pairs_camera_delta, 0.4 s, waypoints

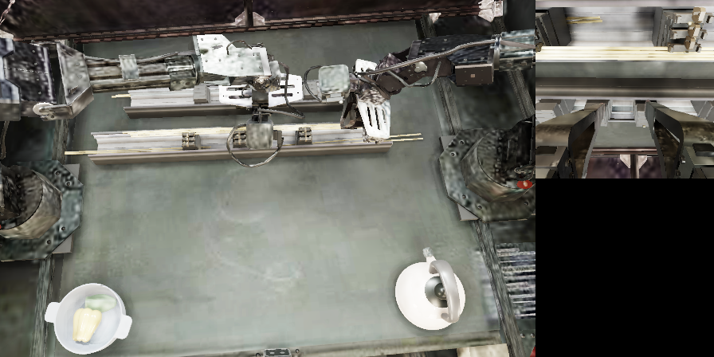R 147 -103 800, -38 35 85, 5 93 -36, 0. L -11 -159 866, 1 8 100, -100 4 1, 44. Camera 831, 0 -36 -93

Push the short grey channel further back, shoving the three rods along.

R: position x=+0 y=+0 z=+0 | L: position x=-4 y=+10 z=+51 rotation rx=+0.0 ry=-0.9 rz=+0.0 grip=-1
